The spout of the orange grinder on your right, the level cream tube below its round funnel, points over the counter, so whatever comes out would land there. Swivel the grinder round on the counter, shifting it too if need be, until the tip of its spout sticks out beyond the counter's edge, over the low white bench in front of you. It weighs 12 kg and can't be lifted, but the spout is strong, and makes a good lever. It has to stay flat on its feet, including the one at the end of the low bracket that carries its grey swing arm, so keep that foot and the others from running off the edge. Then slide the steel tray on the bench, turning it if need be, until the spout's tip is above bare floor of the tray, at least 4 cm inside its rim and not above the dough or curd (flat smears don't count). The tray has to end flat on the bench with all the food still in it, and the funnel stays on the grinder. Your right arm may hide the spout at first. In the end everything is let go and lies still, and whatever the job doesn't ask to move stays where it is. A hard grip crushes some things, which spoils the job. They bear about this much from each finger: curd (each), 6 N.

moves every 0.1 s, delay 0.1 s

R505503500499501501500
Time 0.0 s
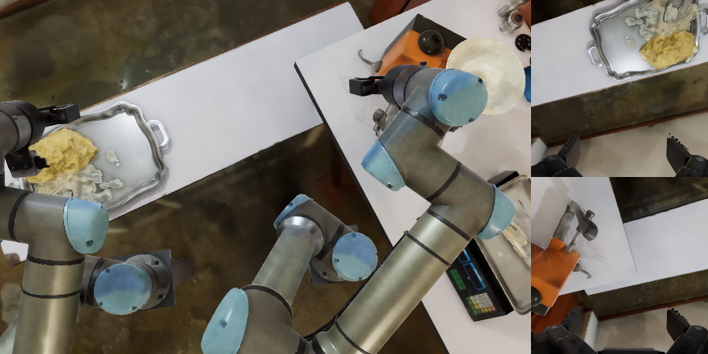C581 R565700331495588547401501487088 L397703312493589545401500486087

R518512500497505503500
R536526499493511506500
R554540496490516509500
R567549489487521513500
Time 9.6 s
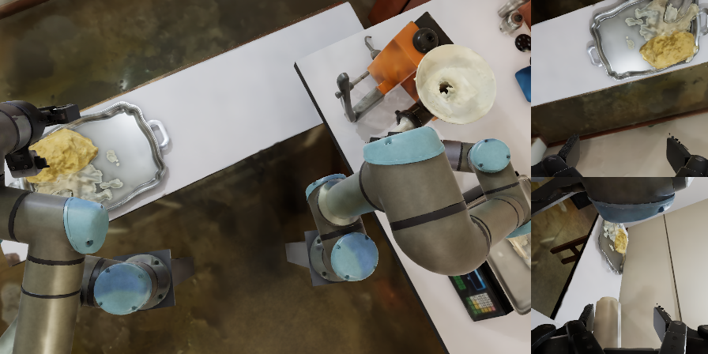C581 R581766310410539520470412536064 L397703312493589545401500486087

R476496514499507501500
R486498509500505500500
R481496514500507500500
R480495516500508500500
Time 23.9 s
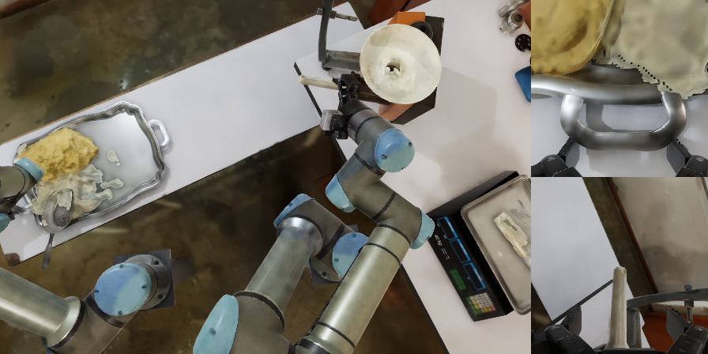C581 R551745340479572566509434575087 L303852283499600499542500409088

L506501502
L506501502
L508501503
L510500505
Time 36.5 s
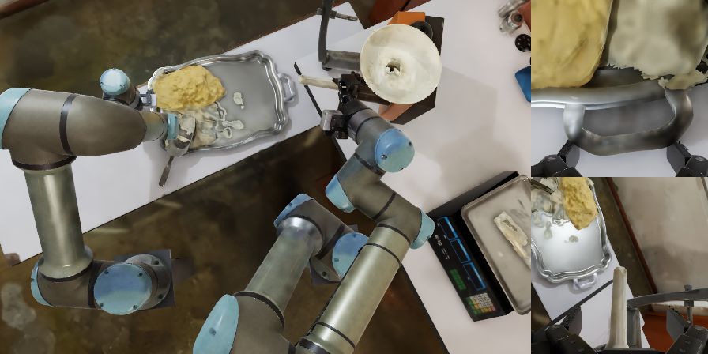C581 R551745340479572566509434575087 L405853357499600499507499400087

L515500506
L515500505
L515500505500501500500
L517500506
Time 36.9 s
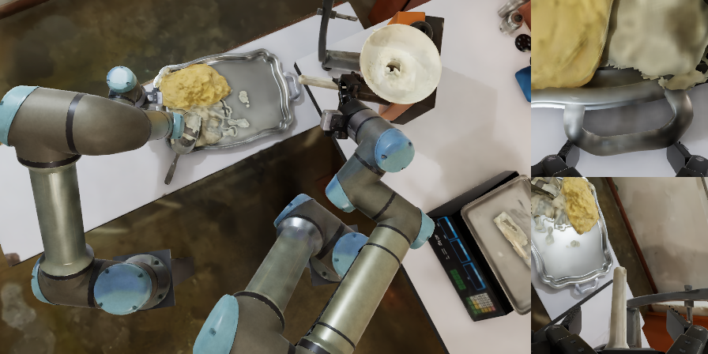C581 R551745340479572566509434575087 L411853359500600499506499400088

L517500506
L517500505500501500500
L515500505
L515500504
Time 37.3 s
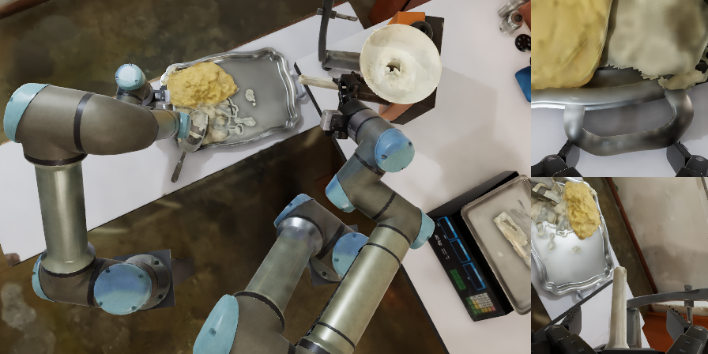C581 R551745340479572566509434575087 L416853361500600499505499400087

L515499505
L517499504
L517499505500501500500
L514500504
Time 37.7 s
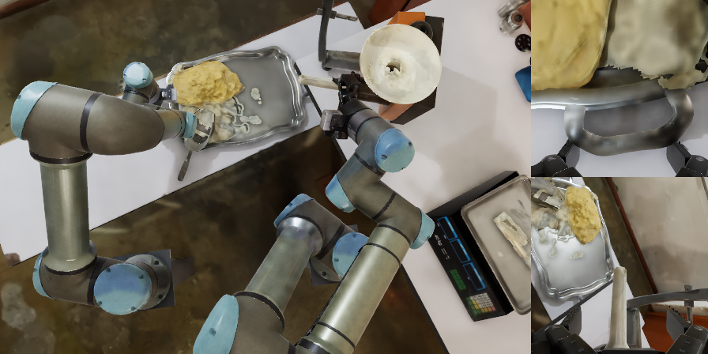C581 R551745340479572566509434575087 L422852362500600499505499400087

L512500504
L512501503
L513500503
L511500502
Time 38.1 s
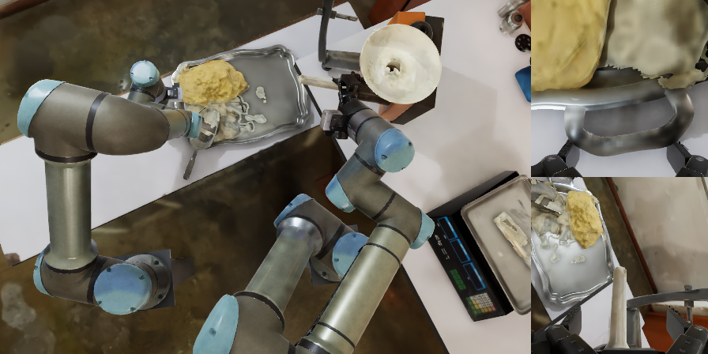C581 R551745340479572566509434575087 L426853364499600499504499400088

L503497501
L497495501
L490478500
L485461500
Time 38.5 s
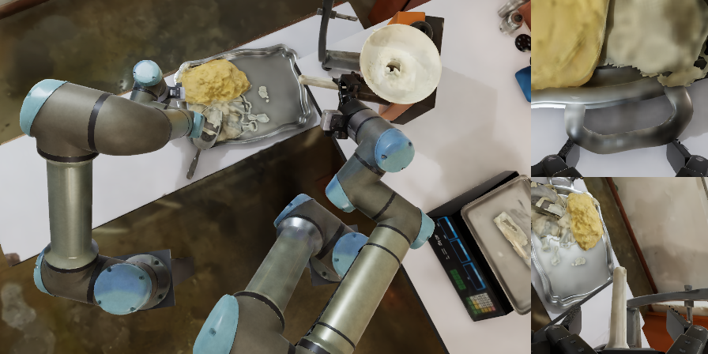C581 R551745340479572566509434575087 L427852364499600499504499400087

L483445499
L483441499
L483439499
L482440499
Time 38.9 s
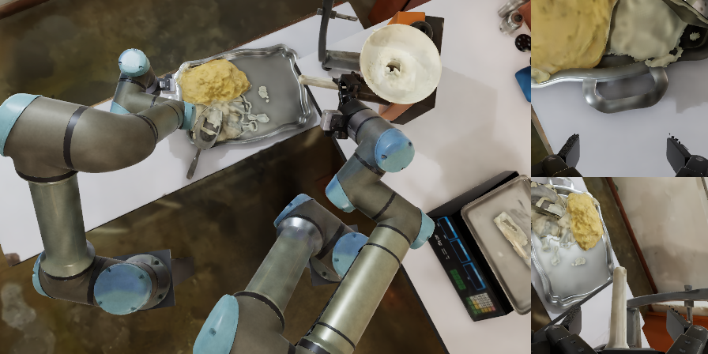C581 R551745340479572566509434575087 L421833364499600499504499400087

L488462499
L495483500
L500500501
hold
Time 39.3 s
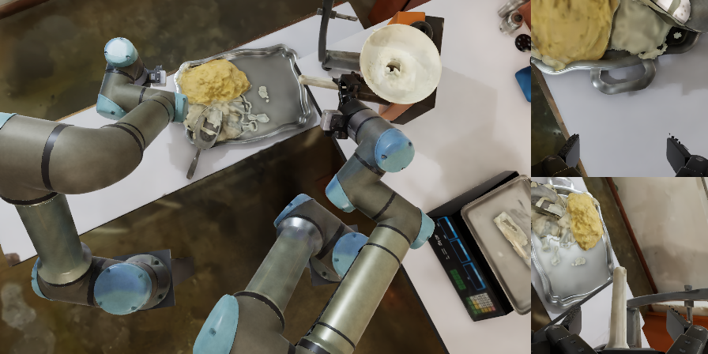C581 R551745340479572566509434575087 L418821363499600499504499400087

L500500500
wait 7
L506501507501499499500
L522503526503497498500
L547506553506495495500
L574509575509493492500
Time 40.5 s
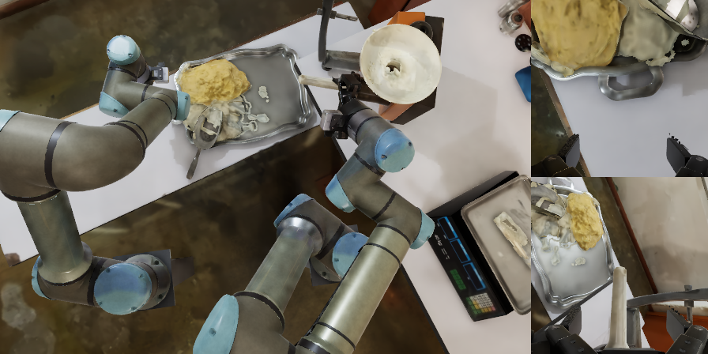C581 R551745340479572566509434575087 L422822369501600502506502400087

L596512586510491489500
L613514588510490486500
L623515583509490484500
L627515571508491483500
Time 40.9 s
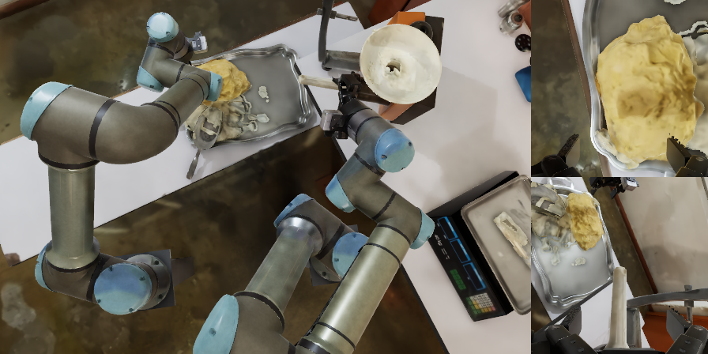C581 R551745340479572566509434575087 L458825399515598515518512402087

L622515556506492484500
L608513540504494485500
L586511526502496488500
L555508513501498492500
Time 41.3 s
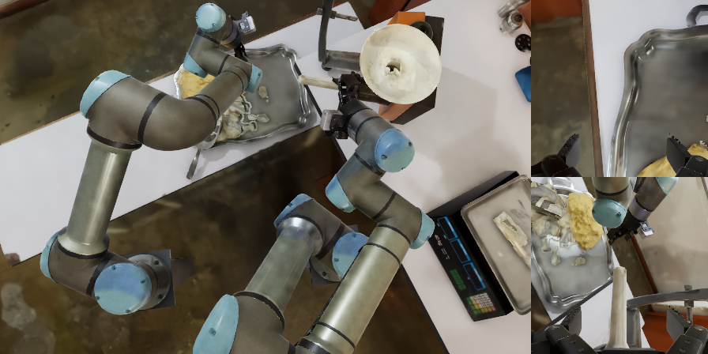C581 R551745340479572566509434575087 L500830417532592524530514406087

L525505505500499497500
L506503501
L501502500
L500503500
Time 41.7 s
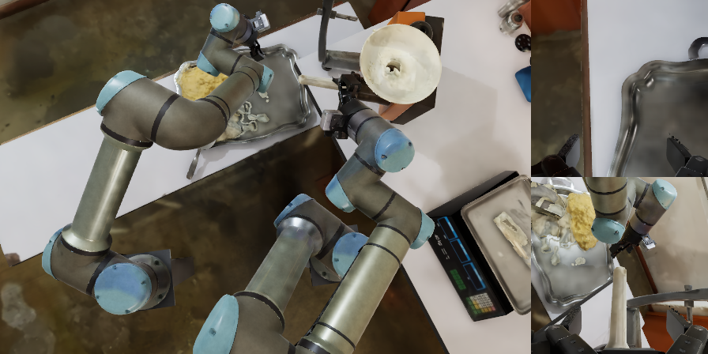C581 R551745340479572566509434575087 L510831420536590524532512406087

L500502500
hold
hold
hold
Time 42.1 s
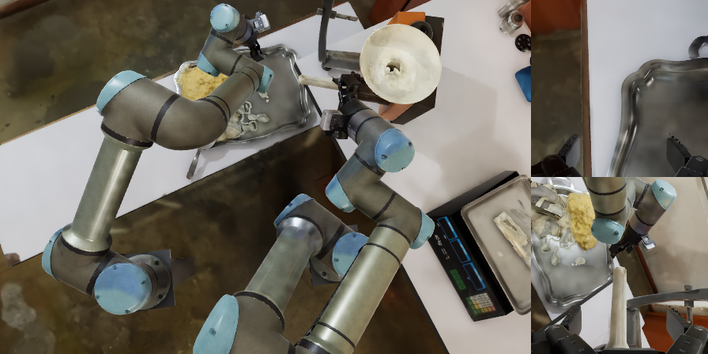C581 R551745340479572566509434575087 L510831420536590524532512406087

L502506499
L505512499
L507516499
L507516499
L506516499
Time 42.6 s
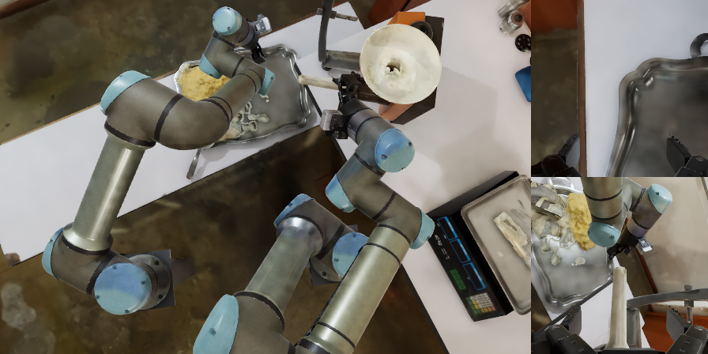C581 R551745340479572566509434575087 L512835419536590524532512406087

L505516499
L504516500
L503517500500501500500
L502517501
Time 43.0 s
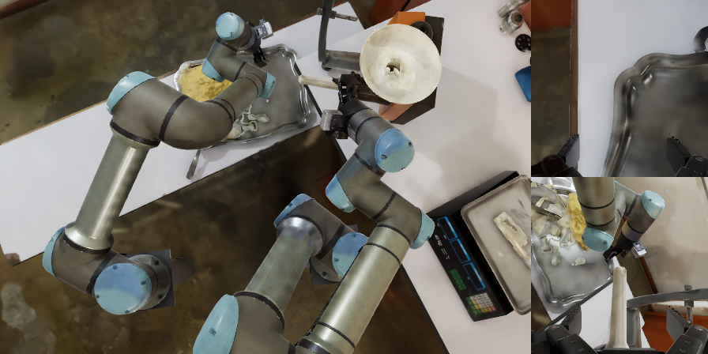C581 R551745340479572566509434575087 L514841419536590524532512406087

L502517501
L501517500
L501517498
L501515494
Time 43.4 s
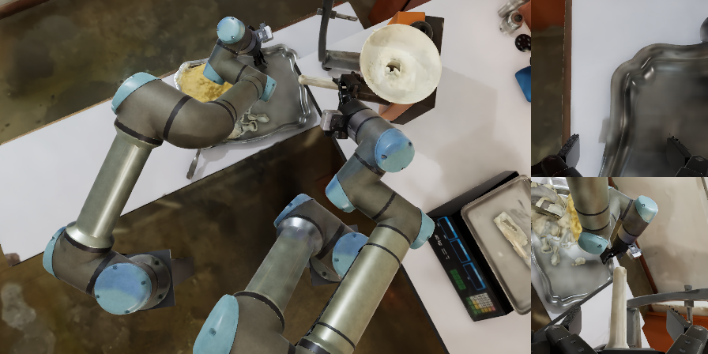C581 R551745340479572566509434575087 L514847419536590524531512406087

L502513491
L502509490
L502505492
L501501494
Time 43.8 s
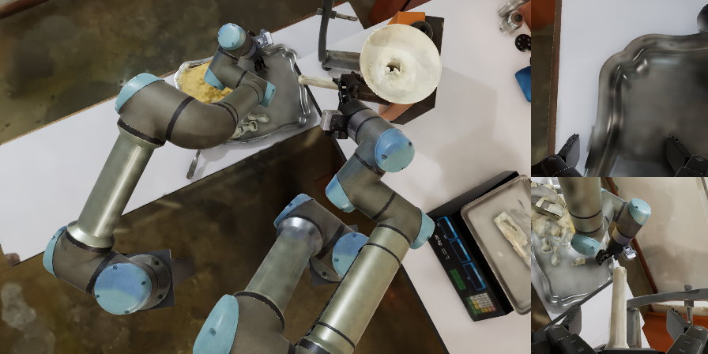C581 R551745340479572566509434575087 L515852416536590524531512406087

L501499495
L501498493
L502498492
L502498490
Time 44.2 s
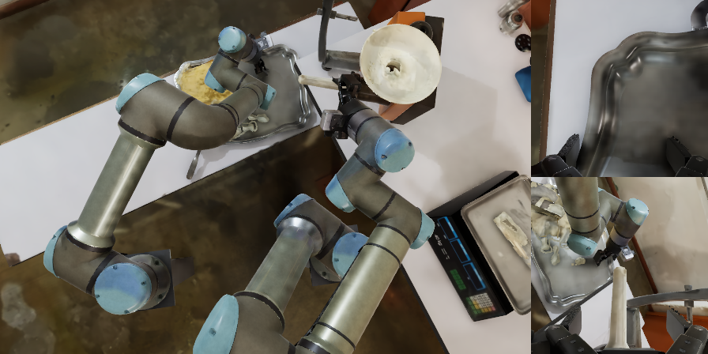C581 R551745340479572566509434575087 L515852414536590524531512406087

L503498489
L503498487
L504499486
L503499485
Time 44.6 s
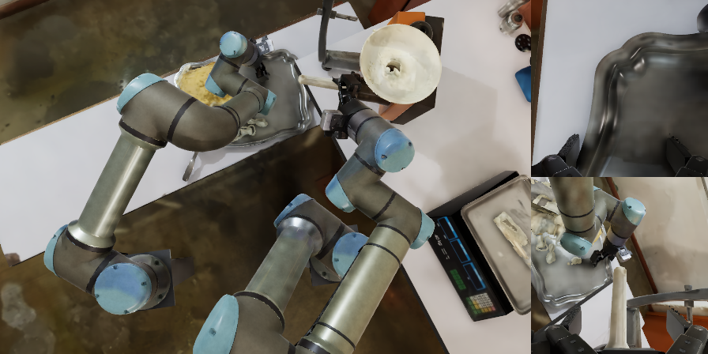C581 R551745340479572566509434575087 L516852410536590524531512406087

L503498486
L503499487
L503498489
L502498492
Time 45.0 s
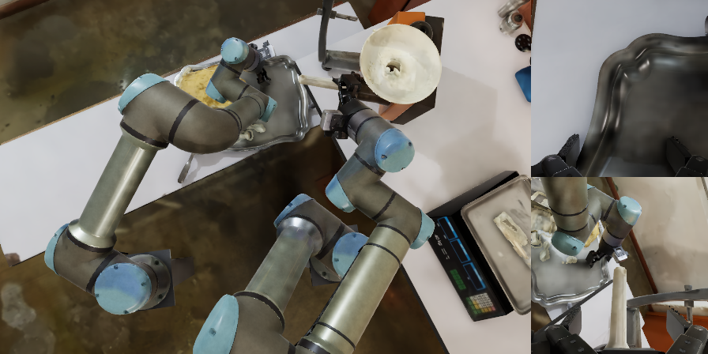C581 R551745340479572566509434575087 L517852405536590524531513406087

L501499494
L500496501
L499493505
L494474507
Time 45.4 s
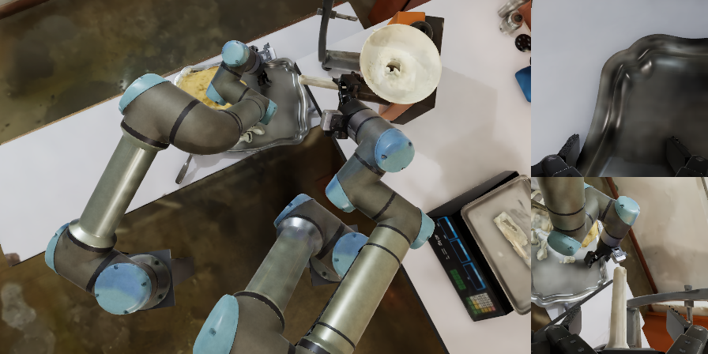C581 R551745340479572566509434575087 L517852404536590524531512406087

L490456508
L485441505
L482441504
L477440500
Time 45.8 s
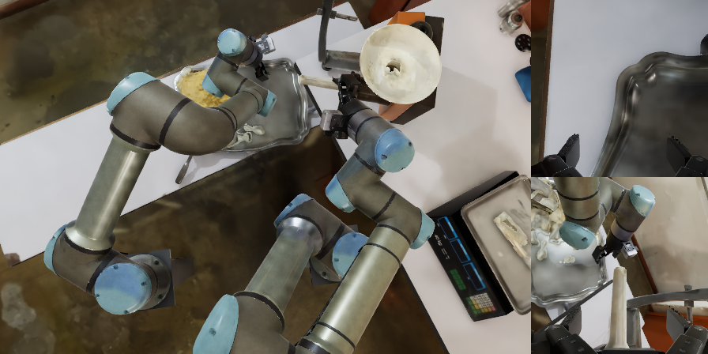C581 R551745340479572566509434575087 L514838406536590524531512406087

L474441498
L482462497
L492483499
L500500501
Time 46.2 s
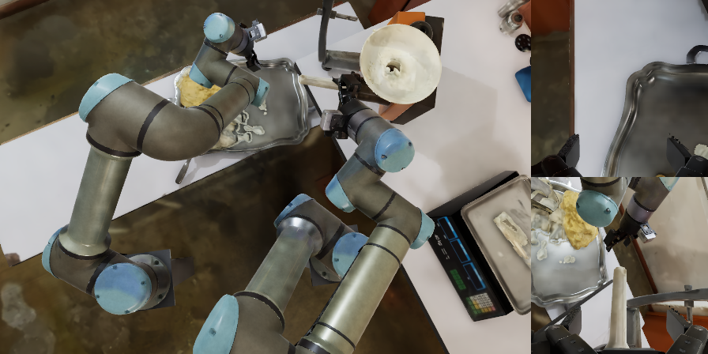C581 R551745340479572566509434575087 L507820406536590524531512406087

hold
L500500500
L500500500
hold
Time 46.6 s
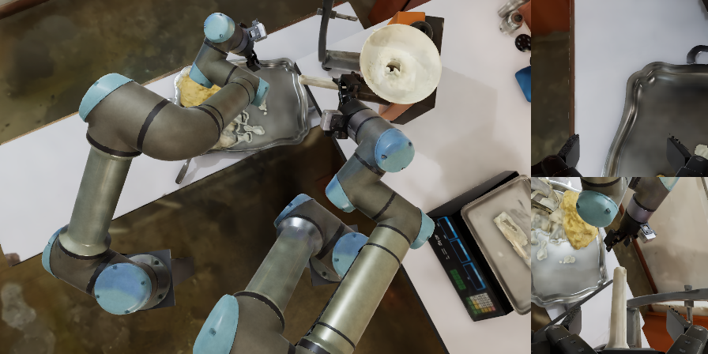C581 R551745340479572566509434575087 L507821406536590524531512406087

hold
hold
hold
hold
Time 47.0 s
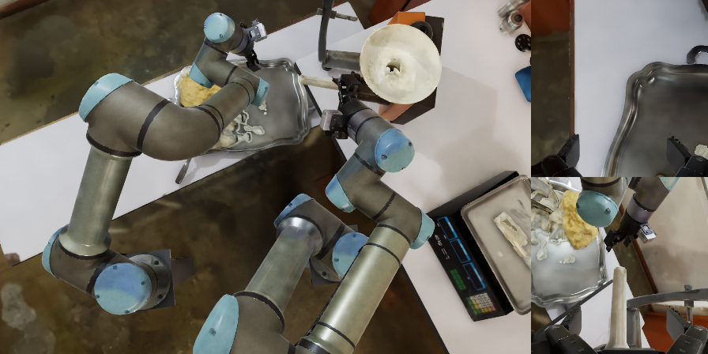C581 R551745340479572566509434575087 L507821406536590524531512406087

hold
hold
hold
hold
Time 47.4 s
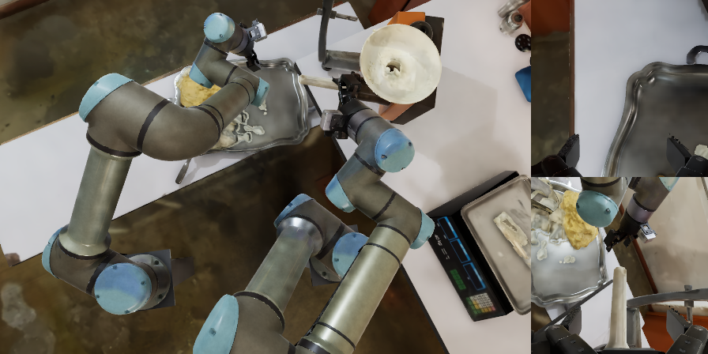C581 R551745340479572566509434575087 L507821406536590524531512406087

done
